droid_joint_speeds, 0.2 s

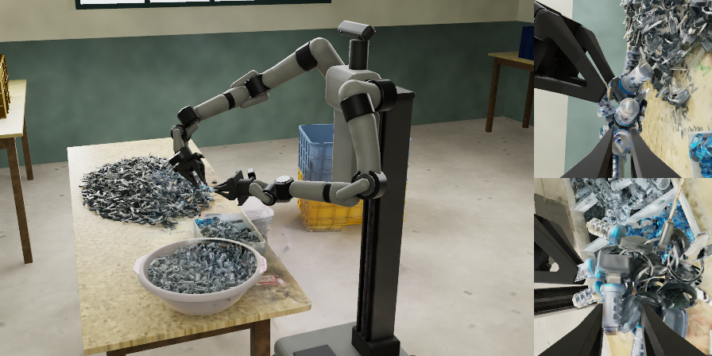R joints -50 32 -47 -64 20 40 -85, 481 -143 149, -30 66 -69, 75 -28 -59, 25. L joints -3 31 -51 -112 -67 9 -4, 436 -92 142, 70 -68 -20, -24 3 -97, 11. Camera 919 1699 856, -32 -88 -34, -94 34 0

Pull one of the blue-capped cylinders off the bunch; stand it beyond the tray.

[0.00, 0.00, 0.00, 0.00, 0.00, 0.00, 0.00, 1.00, 0.01, 0.06, -0.04, -0.09, -0.03, 0.05, 0.00, 1.00]
